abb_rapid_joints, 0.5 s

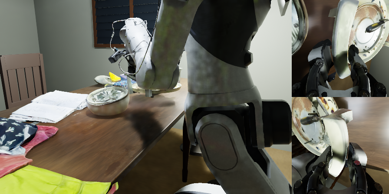R joints -119 -11 120 -90 17 -3 74, 334 -465 155, 20 44 -87, -9 -88 -47, 33. L joints 62 -98 -51 -100 68 44 -86, 370 -115 159, 25 -49 -84, -8 -87 48, 31. Camera -191 800 332, 47 -85 -25, -87 -49 0
T_ROB_R: MoveAbsJ [-119.2,-11.2,120.3,-89.6,17.0,-2.8,74.3], vmax, fine, tool0;
T_ROB_R: g_MoveTo 32.7;
T_ROB_L: MoveAbsJ [62.5,-98.5,-50.6,-100.1,68.0,44.3,-85.9], vmax, fine, tool0;
T_ROB_L: g_MoveTo 30.7;

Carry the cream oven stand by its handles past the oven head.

T_ROB_R: MoveAbsJ [-119.2,-13.5,136.6,-99.0,15.4,14.3,83.8], vmax, fine, tool0;
T_ROB_R: g_MoveTo 0.0;
T_ROB_L: MoveAbsJ [36.0,-87.6,-45.7,-95.5,42.2,51.5,-87.7], vmax, fine, tool0;
T_ROB_L: g_MoveTo 0.0;
